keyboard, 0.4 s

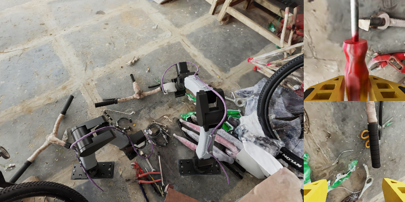R 140 885 578, -15 92 35, -23 -38 90, 58. L -122 1029 230, 5 100 1, 62 -2 -79, 22. Camera 1123, 0 87 49, 100 1 0

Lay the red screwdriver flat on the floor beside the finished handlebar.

L> a32 r35 w83 q14 x22
